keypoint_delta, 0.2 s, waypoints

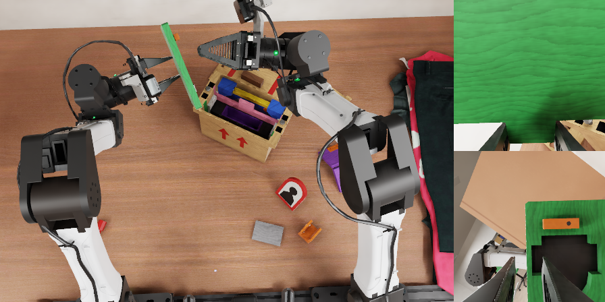R -39 583 421, -98 -17 -5, -17 82 54, 23. L -106 685 451, 91 -6 40, 36 60 -72, 36. Camera 896, 0 93 36, 100 0 0

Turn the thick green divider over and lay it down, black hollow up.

R500500500499504502501497498 L502493514483469533507512481
